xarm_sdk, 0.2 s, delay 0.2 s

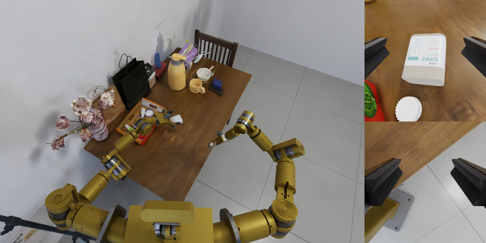R 496 -245 135, 25 18 -95, 42 -91 -6, 64. L 739 21 75, 54 -57 -62, -81 -54 -21, 89. Camera -124 -40 1334, 55 1 -83, 3 -100 1
right.set_servo_cartesian([495.7, -245.3, 134.7, -176.5, -17.7, 23.8])
right.set_gripper_position(594)
left.set_servo_cartesian([738.7, 20.5, 75.4, -161.8, -48.9, -70.1])
left.set_gripper_position(831)

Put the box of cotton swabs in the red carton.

right.set_servo_cartesian([495.8, -245.4, 134.6, -176.5, -17.7, 23.8])
right.set_gripper_position(600)
left.set_servo_cartesian([742.0, 25.3, 54.8, -161.9, -48.7, -69.9])
left.set_gripper_position(848)
